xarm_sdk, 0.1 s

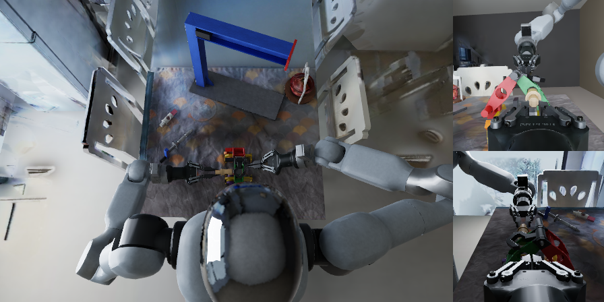R 291 -44 127, -2 87 -50, 100 2 0, 4. L 272 78 99, 4 -100 0, -100 -4 -3, 17. Camera -8 28 1217, 31 1 -95, 2 -100 -1
right.set_servo_cartesian([291.0, -44.4, 126.6, -180.0, -60.0, 91.3])
right.set_gripper_position(33)
left.set_servo_cartesian([271.7, 78.1, 99.2, -85.9, -88.2, 178.2])
left.set_gripper_position(138)

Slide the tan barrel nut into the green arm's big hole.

right.set_servo_cartesian([291.4, -37.7, 127.6, -180.2, -60.0, 91.5])
right.set_gripper_position(27)
left.set_servo_cartesian([273.4, 73.1, 100.4, -61.1, -89.0, 152.4])
left.set_gripper_position(0)
